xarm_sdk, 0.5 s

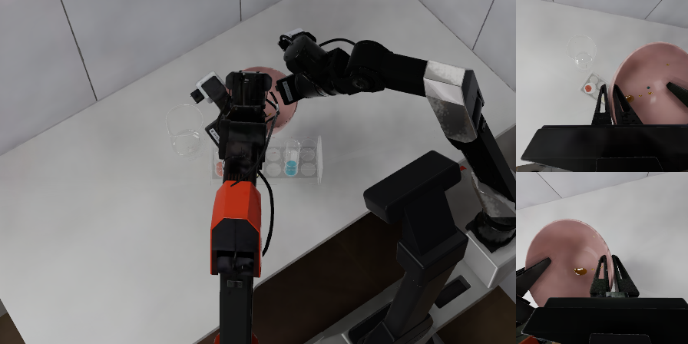R 414 -62 207, 65 17 -74, 2 -98 -21, 8. L 408 67 209, 64 -15 -75, 2 -98 22, 7. Camera -240 446 1393, 39 -27 -88, -57 -82 0
right.set_servo_cartesian([413.8, -61.9, 207.1, -164.2, -39.4, -9.0])
right.set_gripper_position(72)
left.set_servo_cartesian([407.9, 67.2, 209.2, 163.8, -38.8, 11.4])
left.set_gripper_position(64)

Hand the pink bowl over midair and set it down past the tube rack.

right.set_servo_cartesian([413.7, -62.0, 209.6, -163.7, -39.6, -8.9])
right.set_gripper_position(0)
left.set_servo_cartesian([408.2, 67.6, 209.2, 163.7, -38.7, 11.3])
left.set_gripper_position(334)
